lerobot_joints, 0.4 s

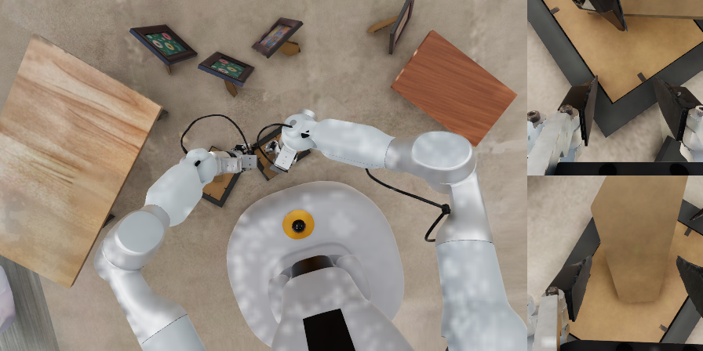R joints -9 72 -76 63 -1 5 -47, 286 5 46, -31 29 -91, 69 72 0, 69. L joints -5 -71 117 -61 -48 -18 18, 317 70 25, -16 -49 -85, -95 31 0, 46. Camera 467 -19 1162, -20 8 -98, -31 -95 -1
{"right_j1.pos": -8.7, "right_j2.pos": 71.7, "right_j3.pos": -76.3, "right_j4.pos": 63.3, "right_j5.pos": -1.0, "right_j6.pos": 5.4, "right_j7.pos": -47.2, "right_grip.pos": 72, "left_j1.pos": -5.1, "left_j2.pos": -71.1, "left_j3.pos": 117.3, "left_j4.pos": -60.7, "left_j5.pos": -48.0, "left_j6.pos": -18.1, "left_j7.pos": 18.1, "left_grip.pos": 48}

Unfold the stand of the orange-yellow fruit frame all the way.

{"right_j1.pos": -8.8, "right_j2.pos": 74.1, "right_j3.pos": -79.6, "right_j4.pos": 66.8, "right_j5.pos": -6.7, "right_j6.pos": -8.0, "right_j7.pos": -45.2, "right_grip.pos": 73, "left_j1.pos": -4.9, "left_j2.pos": -71.0, "left_j3.pos": 117.6, "left_j4.pos": -60.8, "left_j5.pos": -48.0, "left_j6.pos": -17.4, "left_j7.pos": 17.8, "left_grip.pos": 47}
